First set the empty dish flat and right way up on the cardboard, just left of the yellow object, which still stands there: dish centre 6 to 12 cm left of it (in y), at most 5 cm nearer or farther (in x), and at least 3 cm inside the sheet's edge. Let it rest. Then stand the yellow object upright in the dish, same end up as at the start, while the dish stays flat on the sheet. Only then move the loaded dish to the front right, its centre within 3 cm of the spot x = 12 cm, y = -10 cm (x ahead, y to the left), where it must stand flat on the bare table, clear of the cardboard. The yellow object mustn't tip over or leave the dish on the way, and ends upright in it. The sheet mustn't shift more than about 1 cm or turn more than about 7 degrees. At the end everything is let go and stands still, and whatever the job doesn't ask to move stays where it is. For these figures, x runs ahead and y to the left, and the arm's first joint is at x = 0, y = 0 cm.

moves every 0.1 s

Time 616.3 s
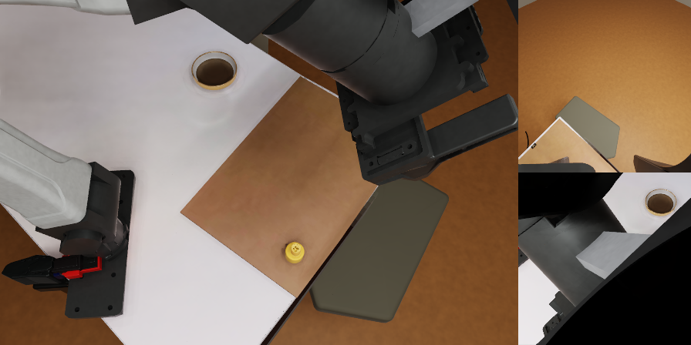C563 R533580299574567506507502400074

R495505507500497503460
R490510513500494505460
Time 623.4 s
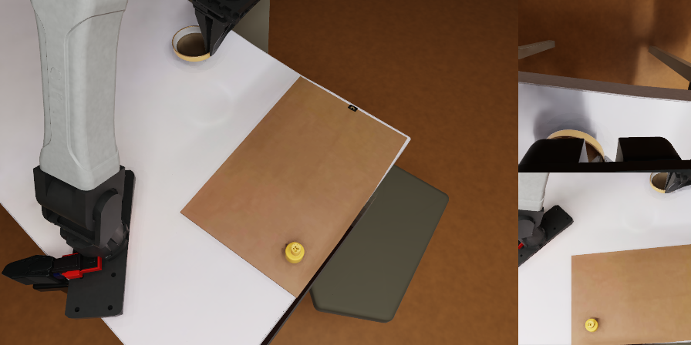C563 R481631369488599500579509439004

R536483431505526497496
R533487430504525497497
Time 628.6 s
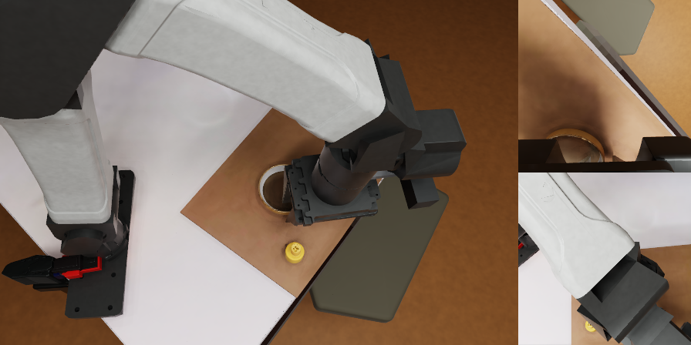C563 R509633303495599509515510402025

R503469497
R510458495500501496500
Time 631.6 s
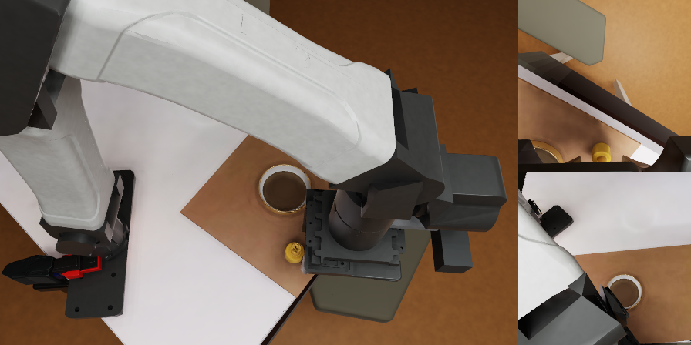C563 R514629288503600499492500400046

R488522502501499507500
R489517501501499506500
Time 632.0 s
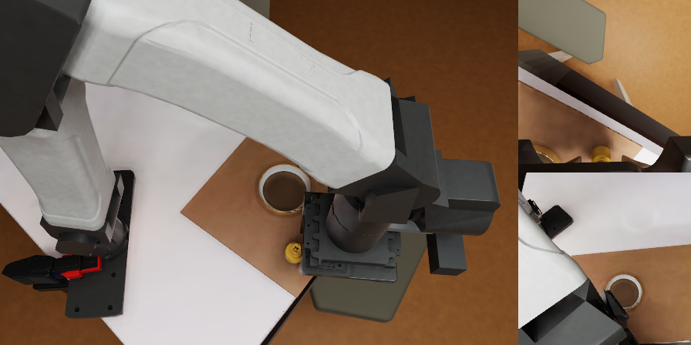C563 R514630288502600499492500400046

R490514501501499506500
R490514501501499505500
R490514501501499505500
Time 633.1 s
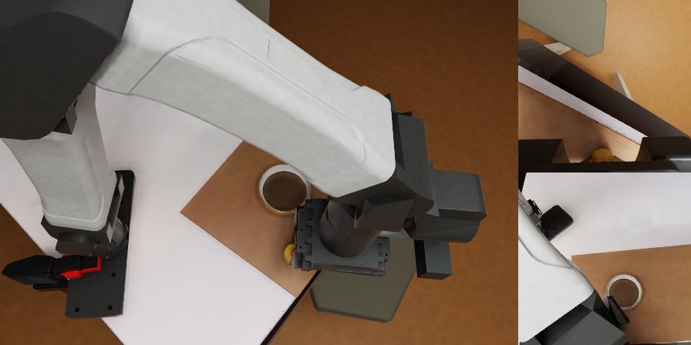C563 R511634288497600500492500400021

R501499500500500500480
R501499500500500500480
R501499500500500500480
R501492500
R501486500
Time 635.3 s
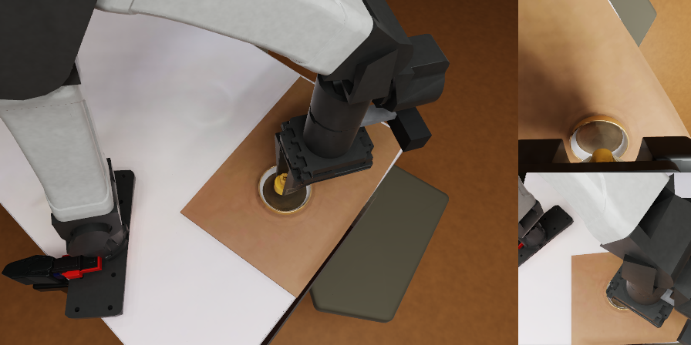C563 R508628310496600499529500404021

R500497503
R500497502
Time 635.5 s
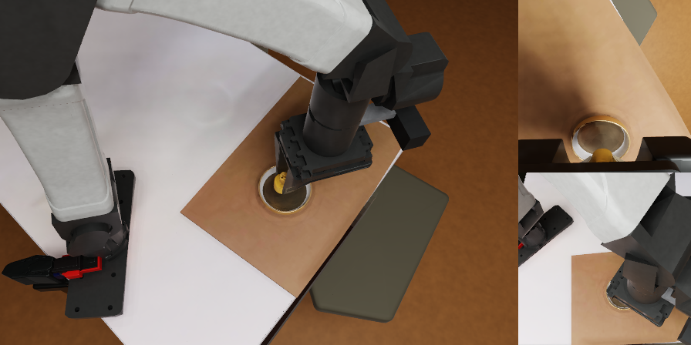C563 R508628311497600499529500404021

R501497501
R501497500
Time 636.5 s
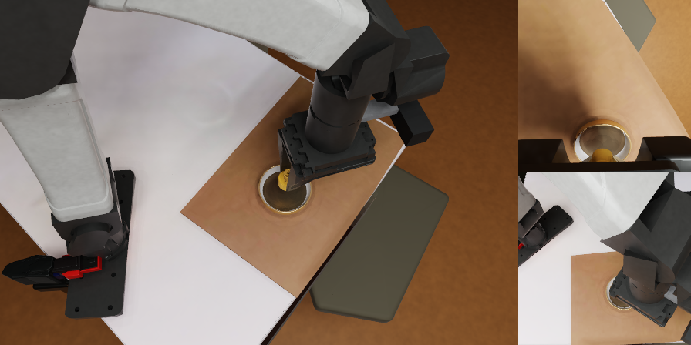C563 R509628312500600500528500404021

R498519504
R495519501499500504490
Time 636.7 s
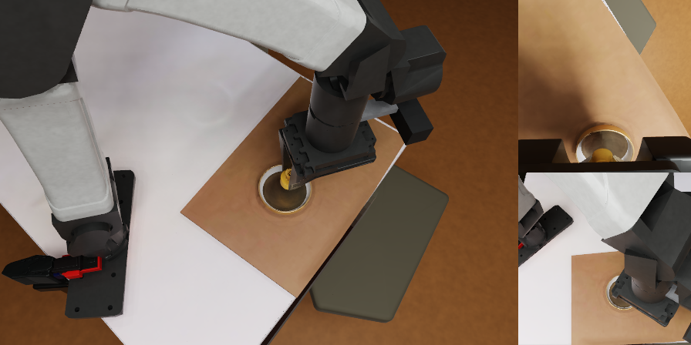C563 R510629313502600500529500404021

R494517500499500505490
R493514499499500505490
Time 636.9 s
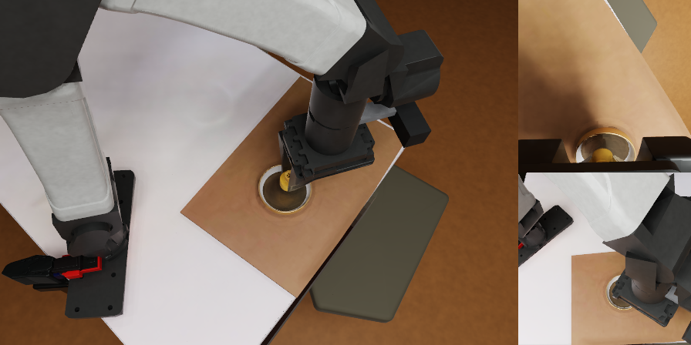C563 R510630313501600500528500404021

R495512499499500504490
R495511499499500504490
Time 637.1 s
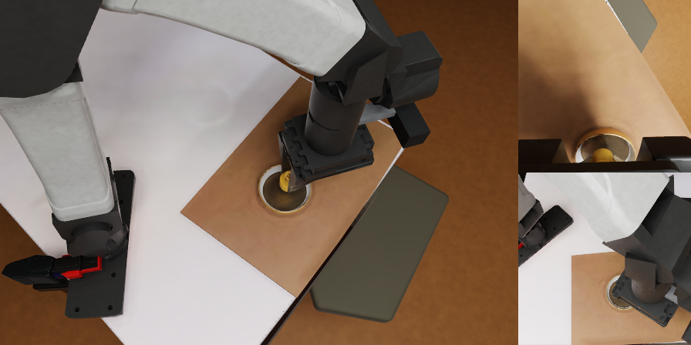C563 R510631313502600500528500404021

R495510499498500504490
R495510498498500504490
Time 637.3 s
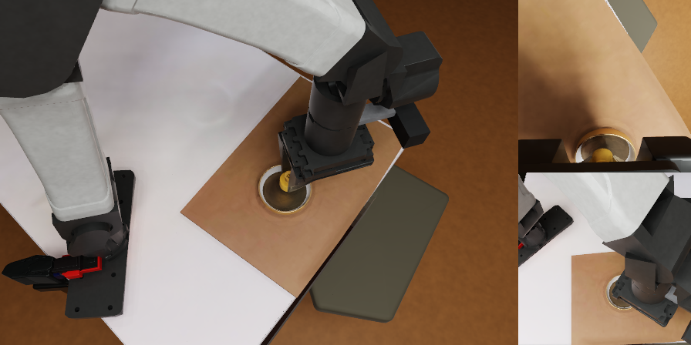C563 R510631313501600500528500404021

R495510499499500504490
R496508499499500504490
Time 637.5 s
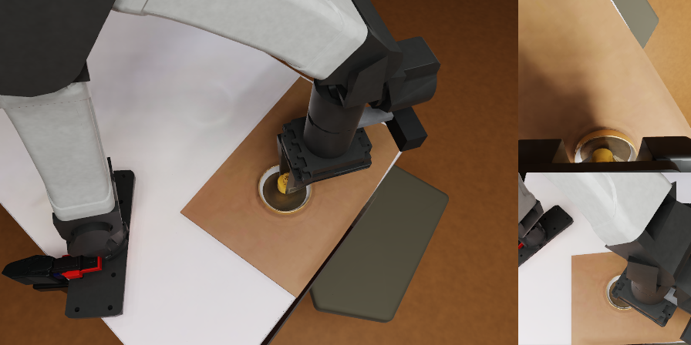C563 R509632313499600499528500404021

R498504499
R499502500
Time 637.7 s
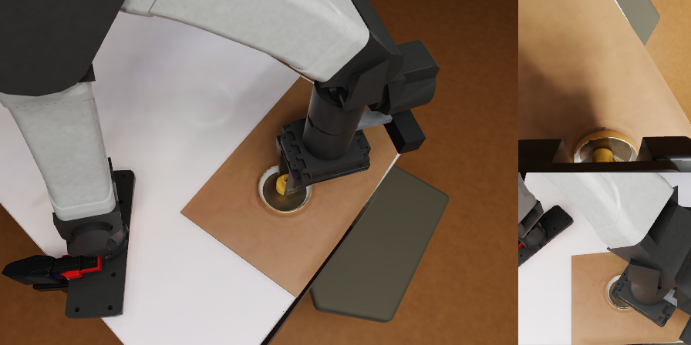C563 R509633313498600499528500404021

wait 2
R500500500500500500514
R500500500500500500512
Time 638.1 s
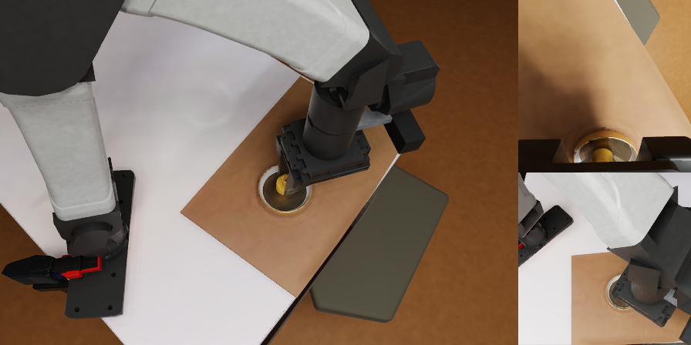C563 R509633313498600499528500404029

R500491500500500500511
R500480500
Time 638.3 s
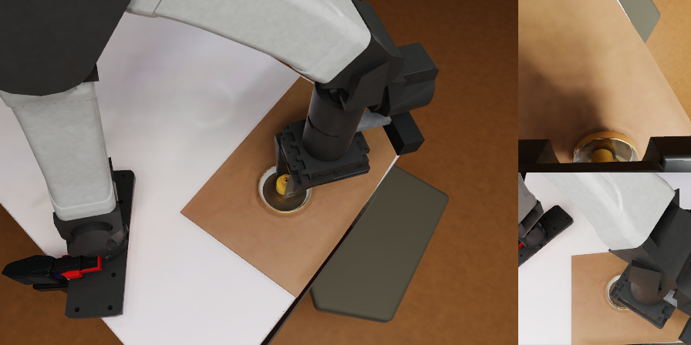C563 R507633312496600498528500404031

R503468501
R510457503502500495500
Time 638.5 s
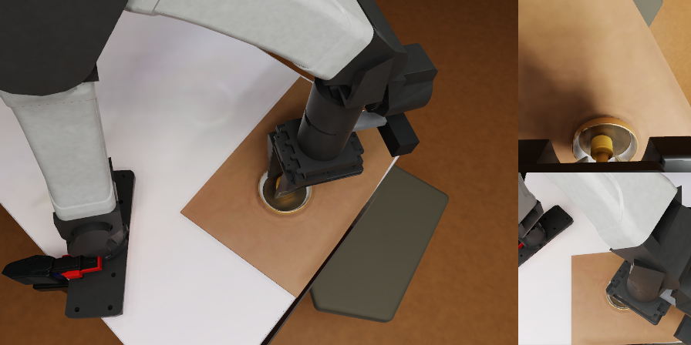C563 R505630311491600497528499404030

R515457503503500492500
R515461501504501491500
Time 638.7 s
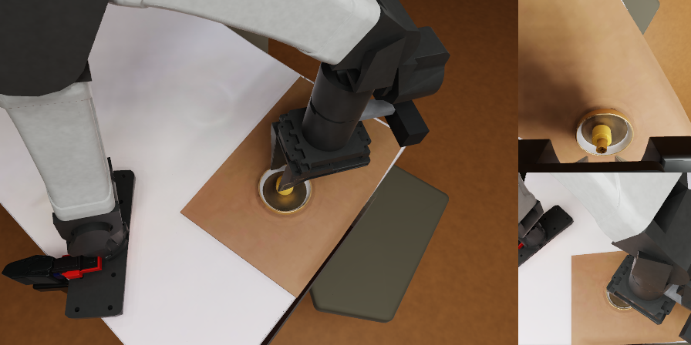C563 R506626312492600497528499404030

R512474489506505493500
R510483477509509495500
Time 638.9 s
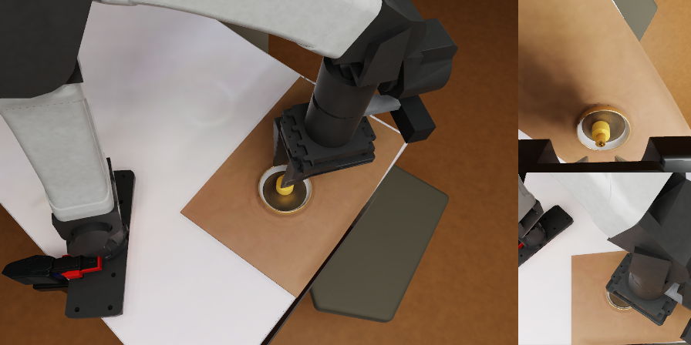C563 R507623311493600499525501403030

R508491471510511496500
R505496471510509496500
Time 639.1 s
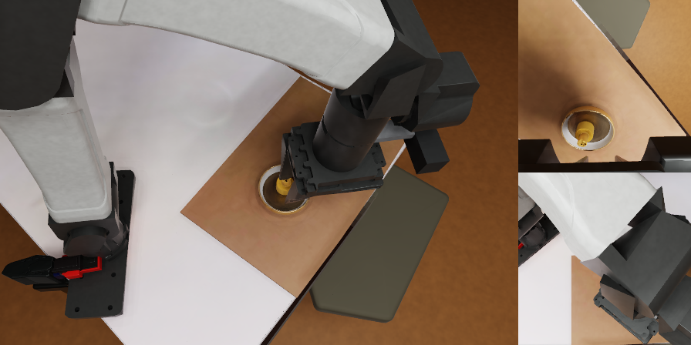C563 R508623305493600504517505401030

R500497483508503497500
R501495493506500496500
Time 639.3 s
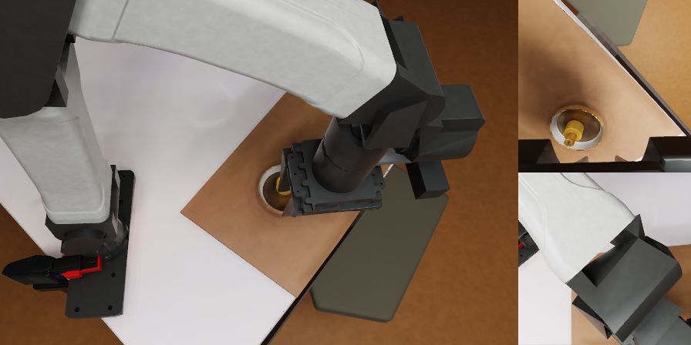C563 R508624302492599507513508401030

R502492499504498495500
R503492499503498495500
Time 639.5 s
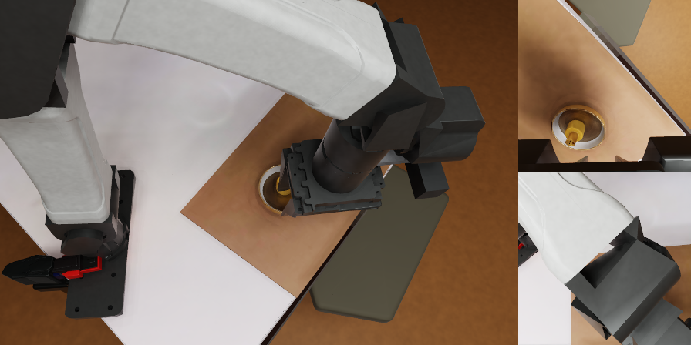C563 R508624303492599508514509401030

R503492498502498495500
R503492498502499495500
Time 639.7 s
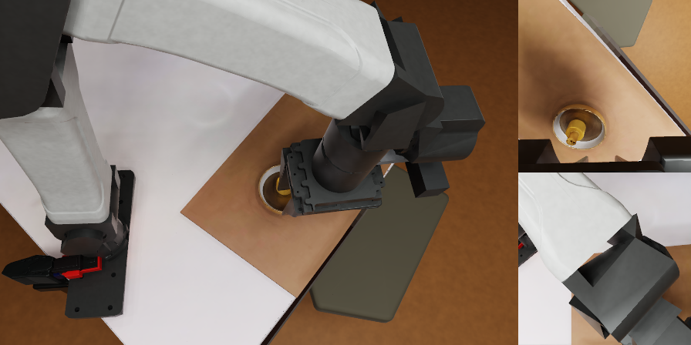C563 R508624303493599509515510402030

R502493498501499496500
R501496498
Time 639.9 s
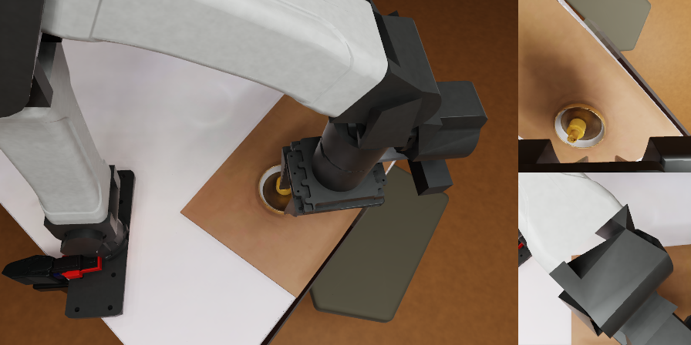C563 R508622302495599510515510402030

hold
hold
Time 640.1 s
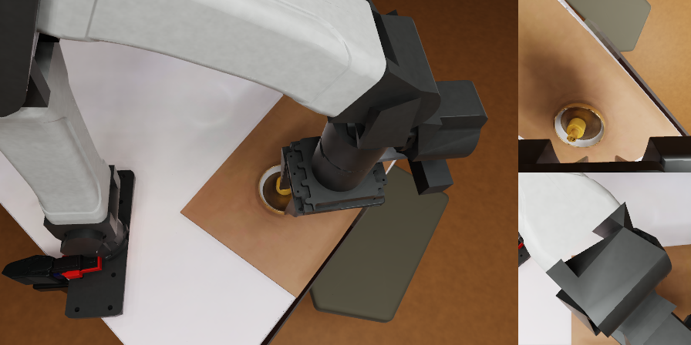C563 R508622302496599510516510402030

hold
hold
hold
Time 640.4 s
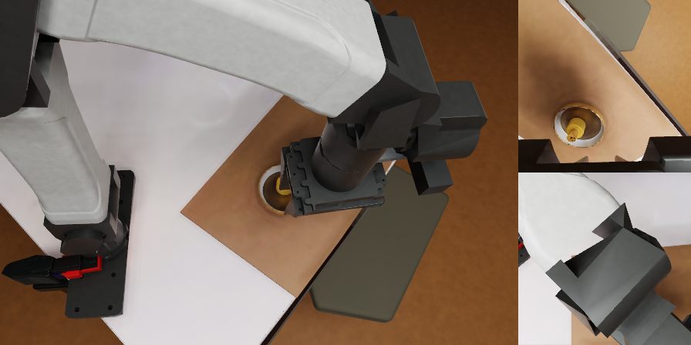C563 R508622302496599510516510402030

R503504501500501500491
R506509501500501500491
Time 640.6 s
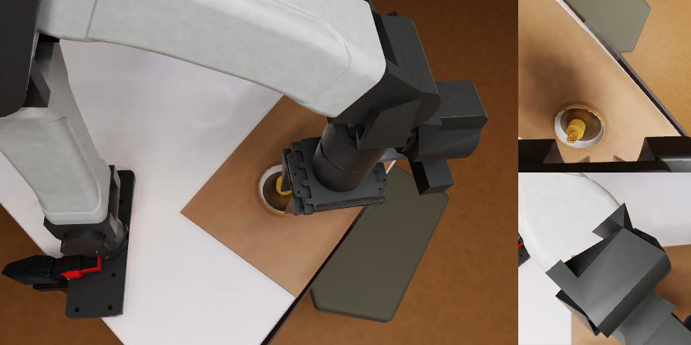C563 R509622302497599510516510402021

R506518502500501500495
R503527503500501502505
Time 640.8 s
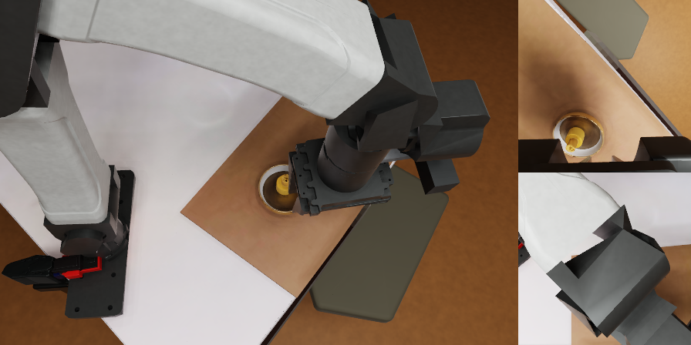C563 R511624302501599510517510402022

R498531503500501505500
R495531503499501506500
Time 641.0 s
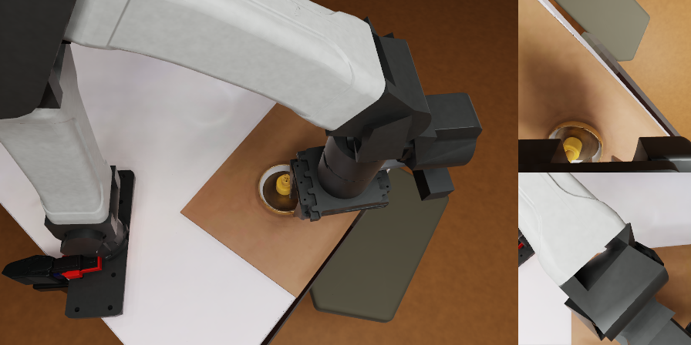C563 R512629302500599510516510402022

R495524503499500505500
R495517503499500505500
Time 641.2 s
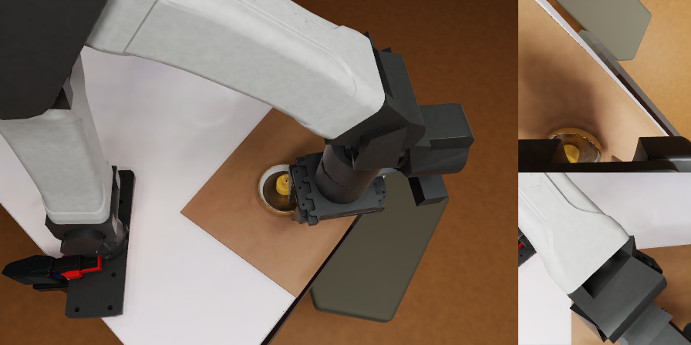C563 R511631302499599510516510402022

R496511502500501504500
R497509502500501504500
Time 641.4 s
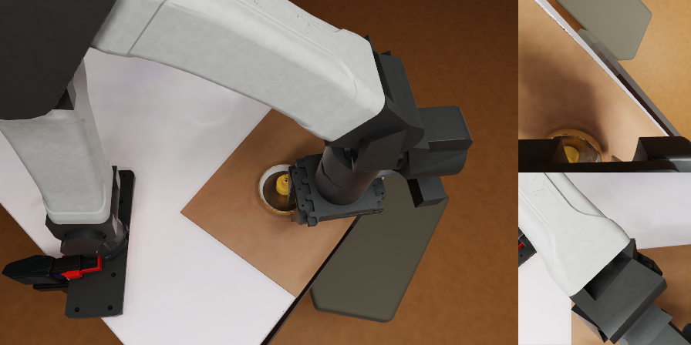C563 R511632302499599510516510402022

R496508502500501504500
R496508503499501504500
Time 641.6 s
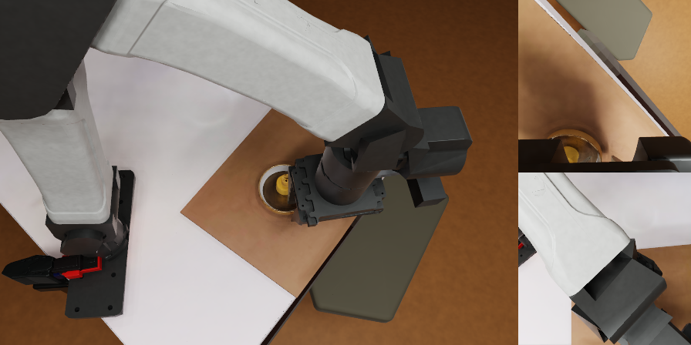C563 R511632302499599510516510402022

R496508503499500504500
R497506502499501503500
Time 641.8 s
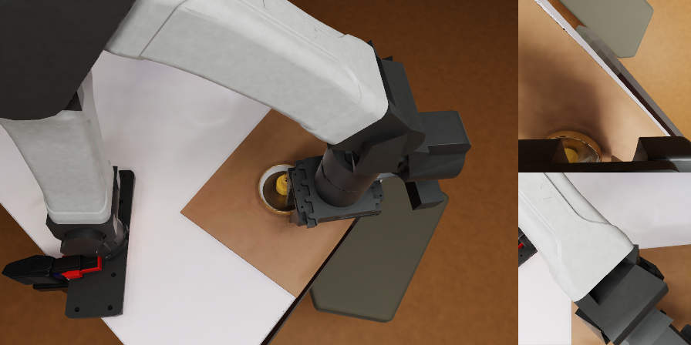C563 R511633302497599510516510402022

R498503502
hold
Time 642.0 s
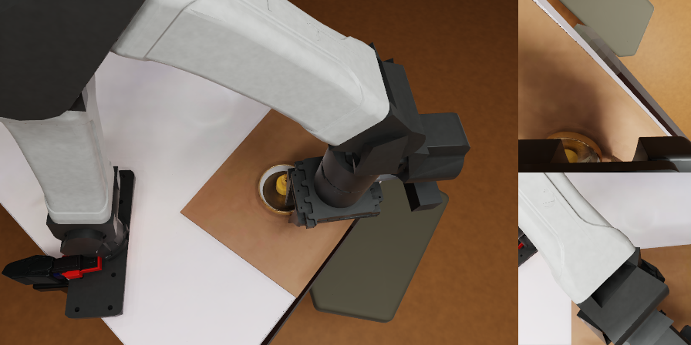C563 R511634303496599510515510402022

hold
hold
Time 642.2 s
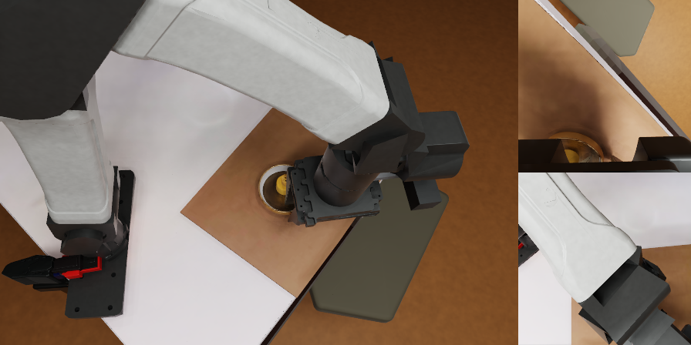C563 R510634303496599510515510402022

hold
hold
hold
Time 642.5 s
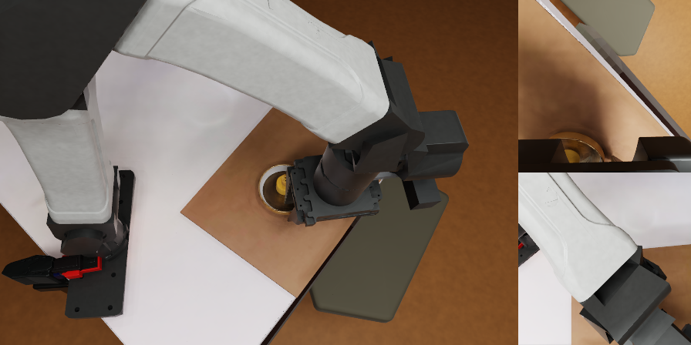C563 R510634303496599510515510402022

R500500499500500500478
R501500499500500500478
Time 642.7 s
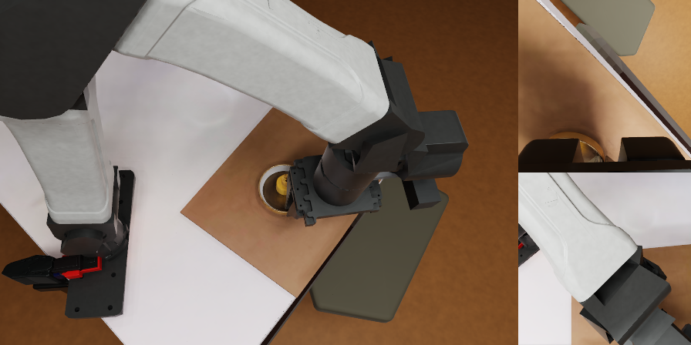C563 R510634303496599510515510402006

R501500500500500500492
hold
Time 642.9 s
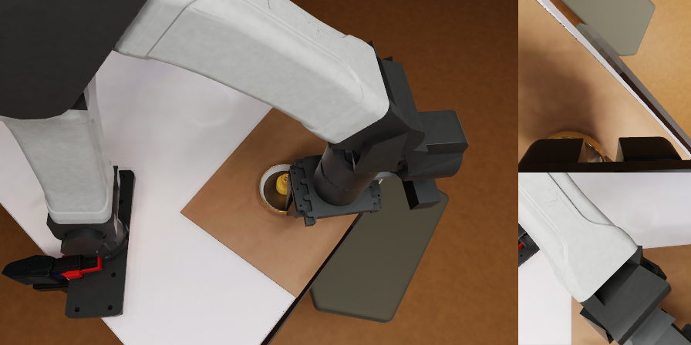C563 R510634303496599510515510402004

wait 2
R501495500
R501489500
R500483499
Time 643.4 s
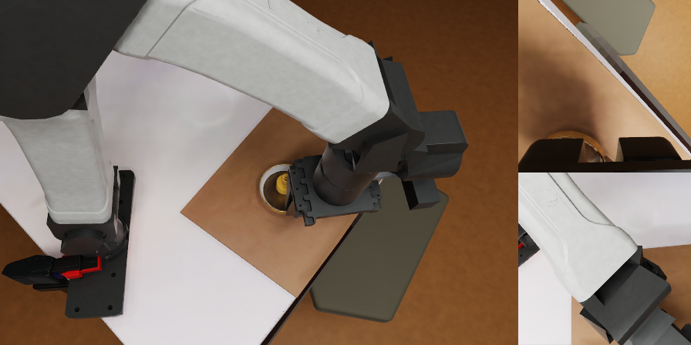C563 R509634303494599510515510402004

R502478498
R497477487501509496496
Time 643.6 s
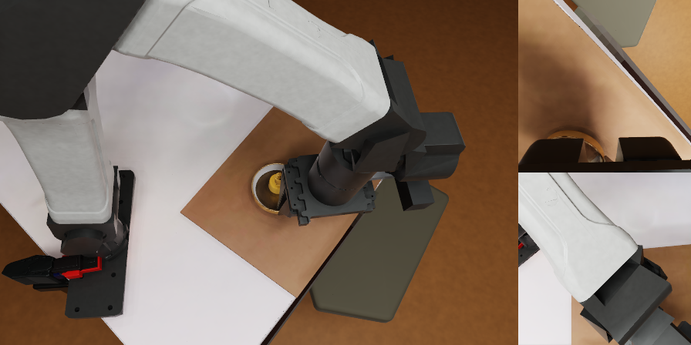C563 R507633303491599509514511402004

R490477477501517494496
R475481464500527494496
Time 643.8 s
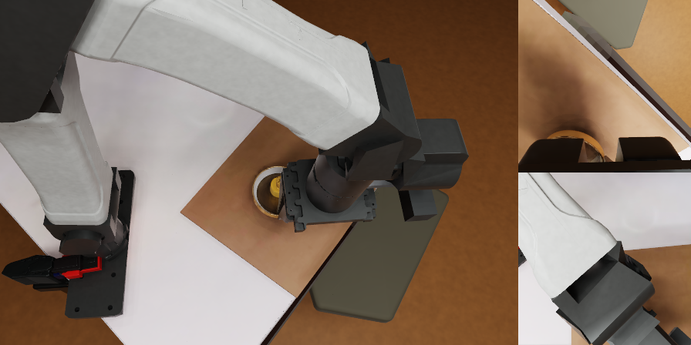C563 R506630299496599510505510401004

R462488458500533497496
R456493456500536499496
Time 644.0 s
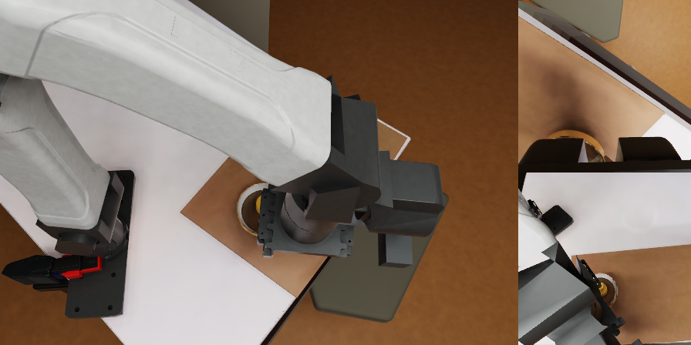C563 R501629293497599510492510401004

R457494456499536498496
R457494457499536498496
